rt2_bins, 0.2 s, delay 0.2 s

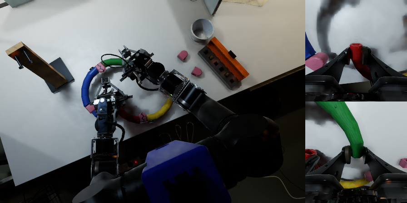R 373 -37 52, 19 7 -98, 30 -95 0, 30. L 300 101 32, 24 -6 -97, -23 -97 0, 30. Camera 93 12 919, 14 -6 -99, -41 -91 0

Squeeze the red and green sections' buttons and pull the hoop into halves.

0 125 127 115 128 128 139 255 129 128 128 128 128 128 255
